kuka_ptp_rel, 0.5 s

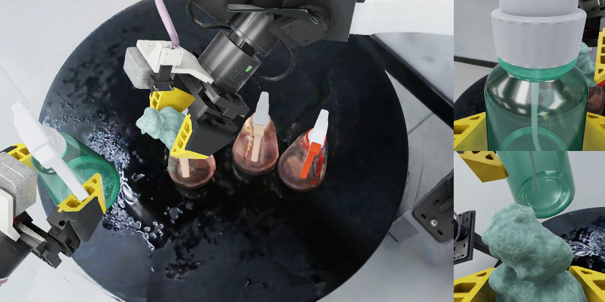R joints 38 104 96 -42 -41 -19, 299 60 265, -2 83 -56, 95 -16 -26, 51. L joints 4 76 56 -12 72 31, 324 176 289, 33 -93 -17, -94 -34 0, 63. Camera 92 143 721, 30 -24 -92, -63 -78 0

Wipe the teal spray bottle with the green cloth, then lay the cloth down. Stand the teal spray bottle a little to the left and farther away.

R: PTP_REL {A1 -0.53, A2 2.67, A3 -0.19, A4 7.29, A5 -3.48, A6 -3.20}
R: GRIP(11.4)
L: PTP_REL {A1 -0.02, A2 0.26, A3 0.19, A4 -0.28, A5 0.11, A6 0.49}
L: GRIP(22.2)
